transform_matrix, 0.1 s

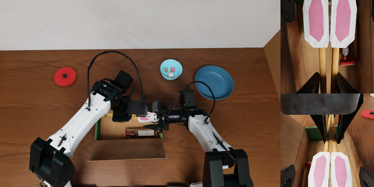R 301 -71 149, 6 95 -31, 100 -8 -5, 74. L 312 3 145, -5 -30 -95, -100 8 3, 18. Camera 78 -32 896, 41 -2 -91, -2 -100 1
right matrix: 0.071 0.996 0.062 0.301 0.308 -0.081 0.948 -0.071 0.949 -0.048 -0.312 0.149; gripper: 0.074
left matrix: -0.069 -0.996 -0.053 0.312 -0.951 0.082 -0.298 0.003 0.301 0.030 -0.953 0.145; gripper: 0.018

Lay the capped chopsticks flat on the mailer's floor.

right matrix: 0.040 0.996 0.073 0.304 0.309 -0.082 0.947 -0.096 0.950 -0.016 -0.312 0.184; gripper: 0.075
left matrix: -0.071 -0.996 -0.049 0.313 -0.950 0.082 -0.300 0.002 0.303 0.025 -0.953 0.147; gripper: 0.012
